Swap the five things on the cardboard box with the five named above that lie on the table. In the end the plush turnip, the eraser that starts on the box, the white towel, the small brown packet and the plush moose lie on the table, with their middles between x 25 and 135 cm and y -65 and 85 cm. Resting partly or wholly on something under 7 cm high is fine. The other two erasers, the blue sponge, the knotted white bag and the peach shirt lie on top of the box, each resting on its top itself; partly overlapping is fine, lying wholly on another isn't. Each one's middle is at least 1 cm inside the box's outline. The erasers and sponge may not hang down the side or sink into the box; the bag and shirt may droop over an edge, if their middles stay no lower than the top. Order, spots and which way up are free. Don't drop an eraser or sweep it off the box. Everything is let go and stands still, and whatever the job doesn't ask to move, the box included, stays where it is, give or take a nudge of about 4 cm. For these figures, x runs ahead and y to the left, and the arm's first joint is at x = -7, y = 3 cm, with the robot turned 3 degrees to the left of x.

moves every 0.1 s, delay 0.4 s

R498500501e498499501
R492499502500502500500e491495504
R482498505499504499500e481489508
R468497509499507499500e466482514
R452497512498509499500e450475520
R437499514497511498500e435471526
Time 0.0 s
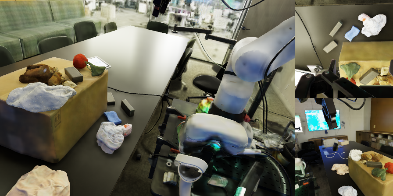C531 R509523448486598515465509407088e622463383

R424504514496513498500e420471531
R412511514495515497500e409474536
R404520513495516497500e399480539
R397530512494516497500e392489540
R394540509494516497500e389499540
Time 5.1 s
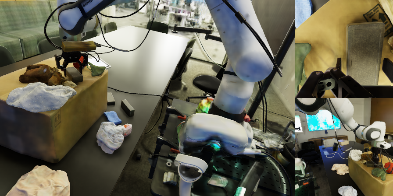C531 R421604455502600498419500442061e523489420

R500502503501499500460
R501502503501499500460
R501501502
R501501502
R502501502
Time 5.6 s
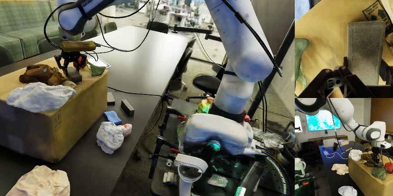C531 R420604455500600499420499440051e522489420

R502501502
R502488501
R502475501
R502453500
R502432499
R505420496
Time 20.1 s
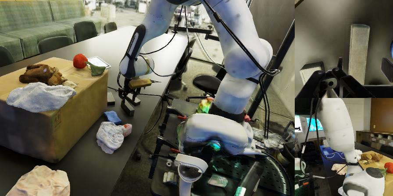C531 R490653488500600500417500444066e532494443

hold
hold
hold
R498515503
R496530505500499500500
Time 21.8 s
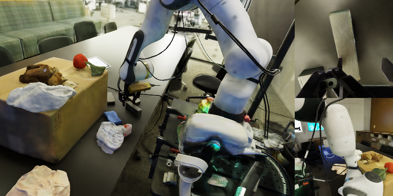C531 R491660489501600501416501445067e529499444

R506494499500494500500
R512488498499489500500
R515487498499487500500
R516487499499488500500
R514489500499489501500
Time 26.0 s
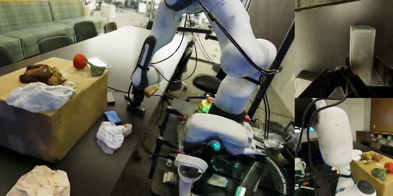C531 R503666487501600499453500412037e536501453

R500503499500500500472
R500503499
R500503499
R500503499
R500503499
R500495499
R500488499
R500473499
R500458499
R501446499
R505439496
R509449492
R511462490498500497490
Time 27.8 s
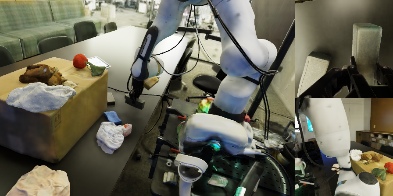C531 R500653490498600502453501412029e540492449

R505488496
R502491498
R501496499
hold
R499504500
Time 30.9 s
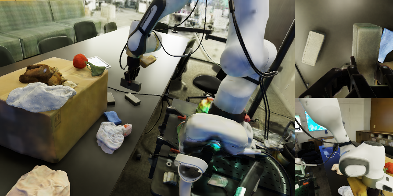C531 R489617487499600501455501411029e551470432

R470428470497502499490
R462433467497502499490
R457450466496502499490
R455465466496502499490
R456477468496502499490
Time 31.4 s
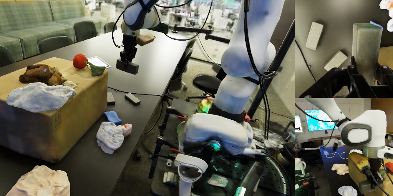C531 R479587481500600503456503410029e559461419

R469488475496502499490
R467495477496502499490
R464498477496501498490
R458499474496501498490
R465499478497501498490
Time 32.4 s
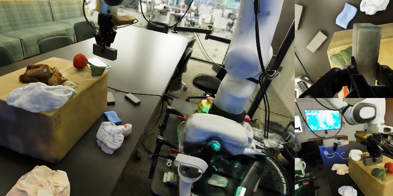C531 R453574467498600501455500410029e553463417

R465511480499500497490
R461516478499500497490
R469513481499501497490
R474522483499501497490
R478529486499501497490
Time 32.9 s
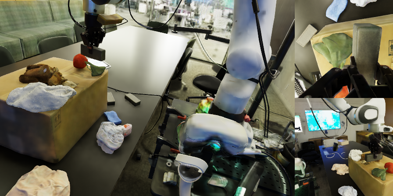C531 R440575462497600501456499410029e545467419

R480535487499500497490
R483529488
R486528491
R489524493
R492522494
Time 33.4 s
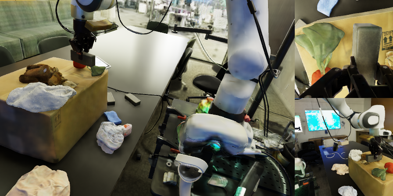C531 R431586457499600500456499410029e537474422

R494519494
R494516494
R495513494
R495508495
R496507495
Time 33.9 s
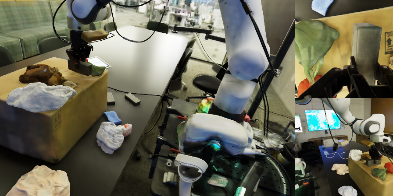C531 R429595456500600499456499410029e532479424

R496507495
R496508495
R496509495
R497507496
R496505496
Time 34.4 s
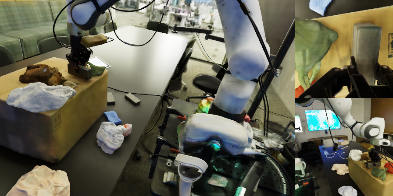C531 R428599456500600499456499410029e531481425

R496503496501501499524
R497503496501501499524
R497503496501501499524
R497503495501501499516
R497501495501500499508
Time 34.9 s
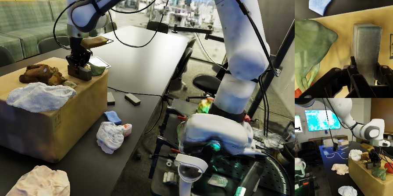C531 R428600456500600499456499410032e530482425

R498500496
R499499499
hold
R502499502
R502499501
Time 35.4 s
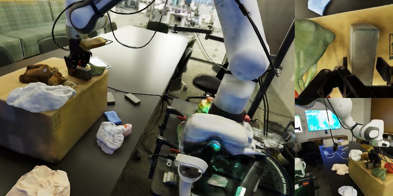C531 R427601455500600500456500410053e529482424

R502500499
R502500498
R502500498
R502500498
R502499498
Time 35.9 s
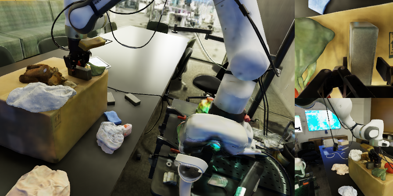C531 R427601455500600500455500410053e529483424

R501499499
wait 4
R500480499500499501536
R500461499500498501536
R498447513500496501533
R496439527499493500524
R494453539499492500516
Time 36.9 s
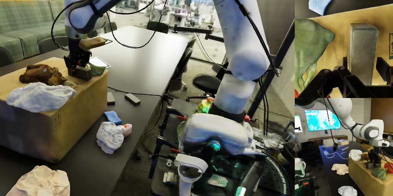C531 R427600455501600500456500410059e530482424

R492471544498492501507
R491489541498493501500
R490500532498495501500
R488505525498495501500
R487504520498496501500
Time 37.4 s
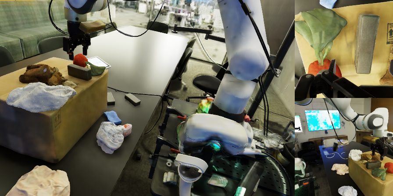C531 R426581467501600502462502407088e532480425

R488502518498496501500
R490501516498497501500
R491500514498497501500
R492501512
R492501511
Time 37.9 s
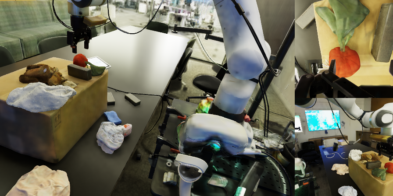C531 R424581475501600501466501406088e531484429

R493501510
R493501510499498501500
R494501508
R495502505
R496502503
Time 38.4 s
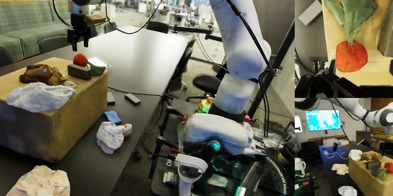C531 R423580480501600501468501405088e529487431

R496502502
R497502502
R497502501
R497502501
R498502500
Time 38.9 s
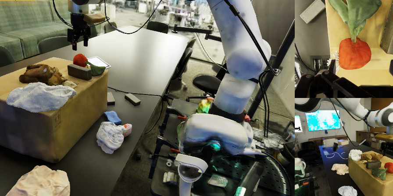C531 R422580481501600501469501405088e528489432

hold
hold
hold
hold
hold
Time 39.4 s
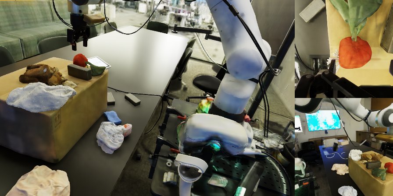C531 R421581482500600500470500405088e528490432

R499514502
R497529502
R496536503
R494544503
R494547503
R494535503
R495526503
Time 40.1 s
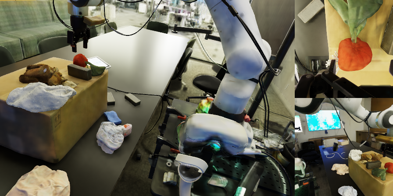C531 R422587481501600498469499405088e527492433

R495519502
R495510502503499501500
R496505502503499501500
R496502502503499501460
R495501503503499501460
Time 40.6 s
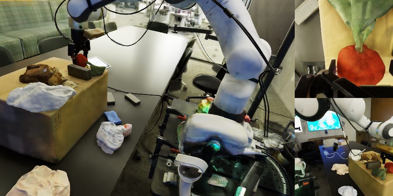C531 R421599482501600497469498405088e524497435

R495501503503499501460
R496501502503499501460
R496502502503499501460
R497502502503500501460
R499502502502500500460
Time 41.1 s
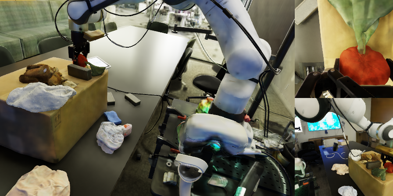C531 R421600482501600497469498405072e524498435

R501502501
R502502501
R502502501
R502502501
R502493501
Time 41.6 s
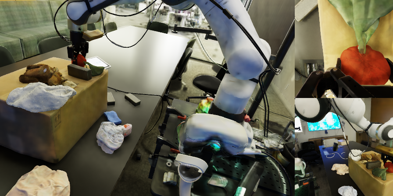C531 R420600482500600499470499404070e524498435

R502484501
R502470500
R502457500
R503460498
R506468497
R507480495
R507488494498501498490
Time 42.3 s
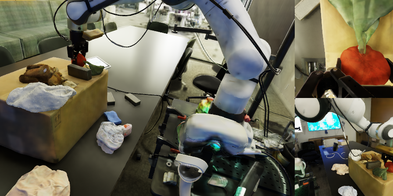C531 R419597483499600501470500404070e524497434

R507491494498501498490
R507491494498501498490
R506491495
R505492495
R503494496
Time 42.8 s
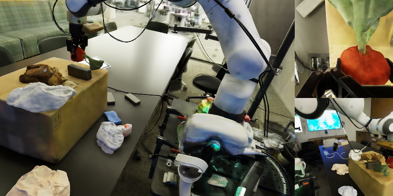C531 R419592483499600502470501405070e525495434

R501498496
R501501497
R501503497
R501502498
R500501499
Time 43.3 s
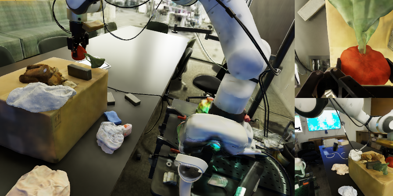C531 R420589483500600501470501405070e525494433

hold
R498499501
R498499500
R498500500
R498501500
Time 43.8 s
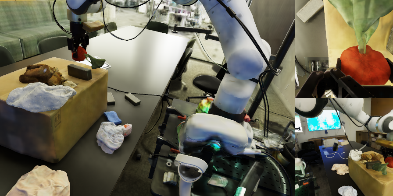C531 R421589482501600500469500405070e526493433

R498501501
R498501501
R498501501
hold
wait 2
R514501503
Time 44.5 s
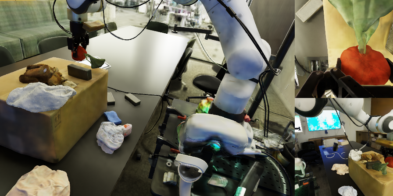C531 R420589482500600500469500405070e526493433

R529501506
R538500508
R548497508
R553495507
R556494505
R544495501
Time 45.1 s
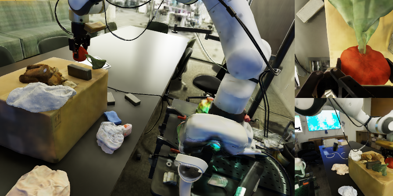C531 R426591484500600500468500405070e529489434

R544495500
R544496501500499500490
R549497503
R540496503
R542498504
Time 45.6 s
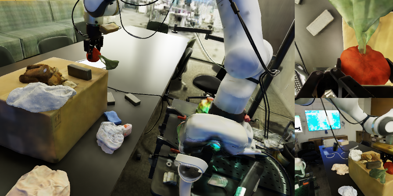C531 R440590488500600500468500405070e537480433

R542500504
R547503505500500500490
R537502504
R537507505
R536512505
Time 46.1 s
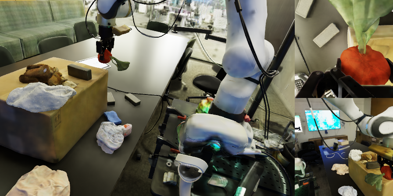C531 R455591489500600499468499405070e545473432

R539518505
R531514504
R527520504
R522525504
R522533505
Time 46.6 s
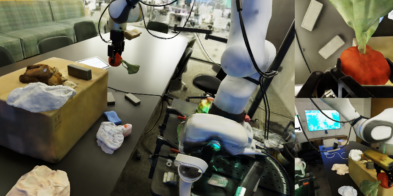C531 R470596492500600499466499406070e550470431

R516527505
R511533506
R507538506501499500490
R505545506
R503537506
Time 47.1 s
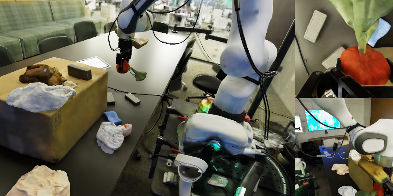C531 R479605492500600499466499406070e551470433

R502540507
R500542508
R500547509502498499490
R499539509
R499541509502498499490
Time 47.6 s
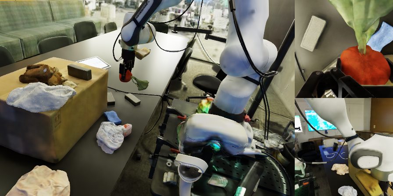C531 R483619492499600498465498407070e548475438

R497543510502497499490
R496548511502497499490
R495540511502497499490
R495543512502497498490
R495546512503497498490
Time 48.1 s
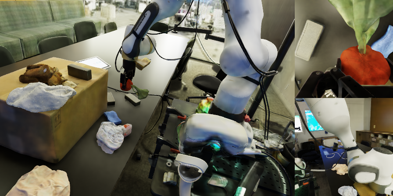C531 R485633491499600498463497407070e544482443

R495549512503497498490
R495542511503497499490
R494540510503497499490
R494536511503497499490
R494532511503497498490
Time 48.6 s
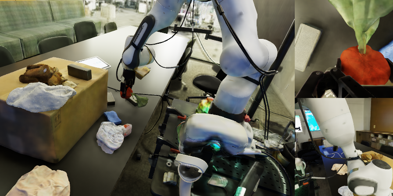C531 R486646491499600498463497407070e540490448

R494529511502497498490
R493525510502497498490
R493522510503497498490
R494517510503497499490
R494516509503497499490
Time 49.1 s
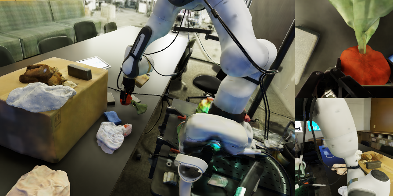C531 R487658492499600497463497407070e537499451

R495515508503497498490
R495516508503497498490
R495517508503497498490
R495515508502497498490
R495513508502497499490
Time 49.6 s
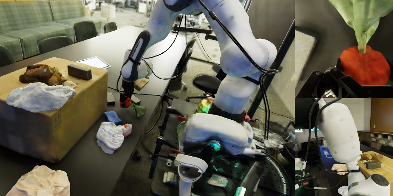C531 R486662492498600498463497407070e535503453

R495510508503497499490
R495508508503497499518
R496507508502497498518
R496506508502497498518
R496506506502498498512
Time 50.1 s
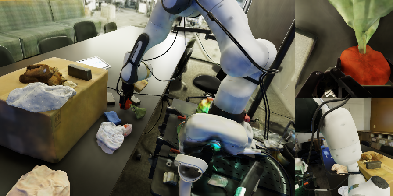C531 R486664492498600498463497407070e535505453

R498505503
R499504501
hold
hold
R502498500
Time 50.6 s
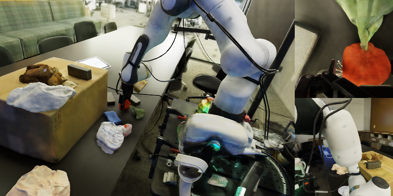C531 R485666494499600500466500406088e534507453

R502498499
R502498499
R501498498
R501498499
R501498499
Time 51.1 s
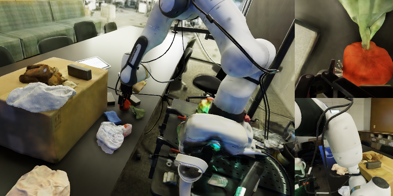C531 R485666494500600500465500406088e533508453

R501498499
R501498499
R501498499
R501498499
R501498499
R501498499
R501498499
R501498498
R501499498
R501499498
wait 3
R499482500
R499464500
